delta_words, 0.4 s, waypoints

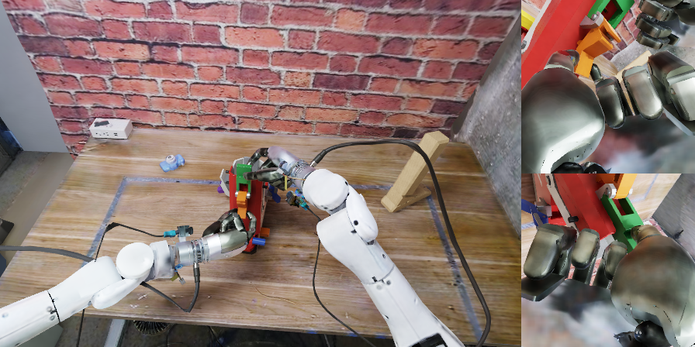R -37 610 568, -85 51 16, -29 -19 -94, 12, tips 3 -150 241, 3 -170 243, 12 -136 156, 36 -137 150, 50 -146 133. L -50 708 516, 23 1 97, 97 -4 -23, 19, tips -39 156 226, -39 188 225, -16 150 130, 6 152 125, 21 163 111. Camera 880, 0 74 68, 100 0 0

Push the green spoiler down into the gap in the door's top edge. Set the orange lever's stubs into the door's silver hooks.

R right 3 tipaway 0 open 18t497508504i499494503m500500500r500500500 L near 4 tipaway 0 open 17t496493503i499504501m500500500r500500500
